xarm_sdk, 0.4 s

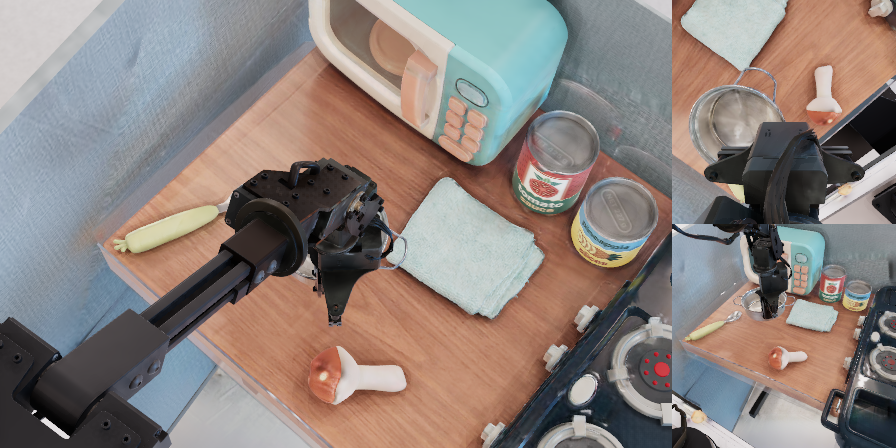R 282 35 106, 1 1 -100, -72 -70 -2, 9. Camera 50 -174 864, 32 28 -90, 66 -75 0
arm.set_servo_cartesian([281.7, 34.9, 106.0, -179.0, -0.1, -45.8])
arm.set_gripper_position(132)

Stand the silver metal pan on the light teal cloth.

arm.set_servo_cartesian([336.2, -6.9, 107.5, -177.2, 0.2, -47.1])
arm.set_gripper_position(0)
